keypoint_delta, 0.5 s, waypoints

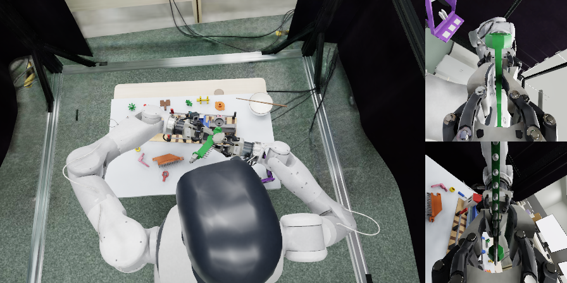R 5 965 341, -98 -6 20, 17 -80 58, 27. L 0 993 381, 97 7 -22, 19 -79 58, 8. Camera 1235, 0 94 34, 100 0 0

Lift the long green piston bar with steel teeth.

R489499502499505498501497503 L500498501498511494501497504
